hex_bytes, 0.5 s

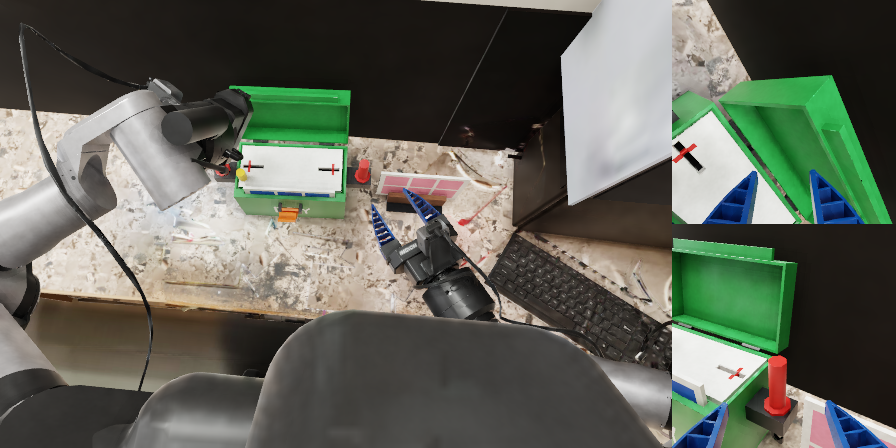R 97 732 232, -46 19 86, 88 0 47, 59. L -156 675 360, 15 81 56, 44 -57 70, 32. Camera 914, 0 97 26, 100 0 0

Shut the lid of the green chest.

8128047B18008008006A07C38F37FE8B784863BAFA
